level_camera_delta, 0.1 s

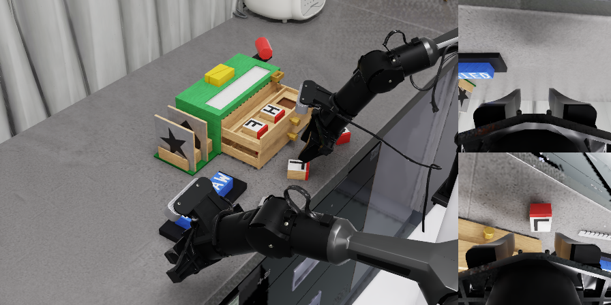R 160 736 925, -50 86 10, -18 1 -98, 56. L -75 689 611, -61 67 43, -57 0 -82, 40. Camera 806, 0 63 78, 100 0 0

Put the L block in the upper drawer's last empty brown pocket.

R499507492498498499501 L500500500500500500501
